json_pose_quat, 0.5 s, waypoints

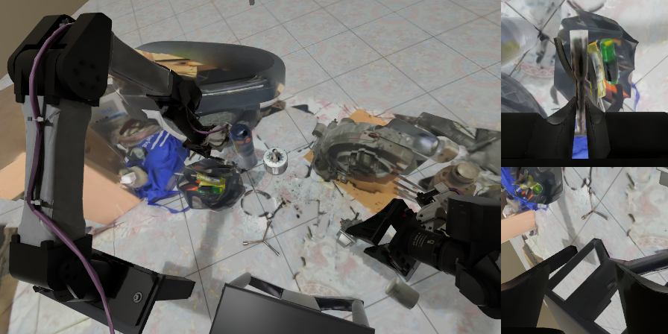R 227 -146 285, 35 61 -71, -24 -67 -70, 76. L 388 320 230, -12 -38 -92, -99 15 7, 10. Camera 83 -15 821, 43 27 -86, 29 -94 -15
{"right": {"position": [0.227, -0.146, 0.285], "rotation": [0.362, -0.907, 0.180, -0.120], "gripper": 0.076}, "left": {"position": [0.388, 0.320, 0.230], "rotation": [0.174, 0.644, -0.737, 0.106], "gripper": 0.010}}

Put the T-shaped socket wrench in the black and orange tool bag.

{"right": {"rotation": [0.362, -0.907, 0.180, -0.119]}, "left": {"position": [0.390, 0.330, 0.219], "rotation": [0.169, 0.637, -0.746, 0.102], "gripper": 0.000}}
